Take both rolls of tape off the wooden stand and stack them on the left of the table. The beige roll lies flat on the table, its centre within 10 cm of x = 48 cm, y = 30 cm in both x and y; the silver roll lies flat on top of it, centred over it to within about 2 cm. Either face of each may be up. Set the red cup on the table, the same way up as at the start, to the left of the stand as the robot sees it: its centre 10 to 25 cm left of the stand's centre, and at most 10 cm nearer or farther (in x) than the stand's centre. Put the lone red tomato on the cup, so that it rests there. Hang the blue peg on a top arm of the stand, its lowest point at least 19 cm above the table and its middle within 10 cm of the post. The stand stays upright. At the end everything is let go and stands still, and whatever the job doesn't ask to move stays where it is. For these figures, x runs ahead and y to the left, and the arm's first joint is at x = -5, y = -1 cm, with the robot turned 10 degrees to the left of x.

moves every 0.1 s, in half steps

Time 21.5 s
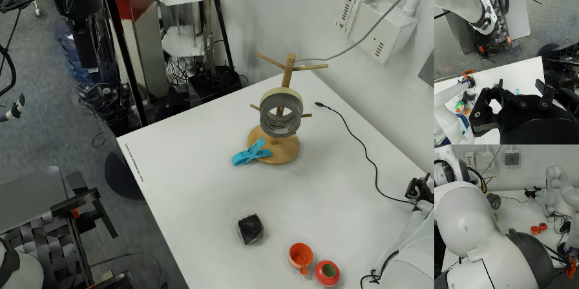C552 R445608380500599487477513596087e364530301

R519512502509506504460
R538524504518510508460
R559540505530518516462
R574550506536522521471
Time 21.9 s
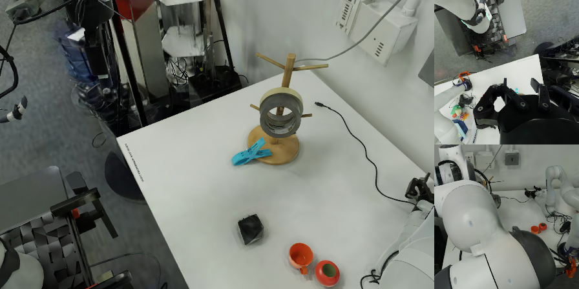C552 R448610381498600492481507598066e366530301

R564542505531516519480
R567544507532518517489
R567544511536520517500
R554534512529516513500
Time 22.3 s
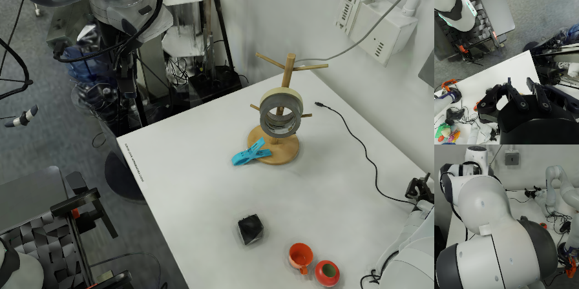C552 R460618381488599511493488599046e373528303

R560536508531518514500
R567540511534520516500
R557532511530518512500
R566538506531520514500
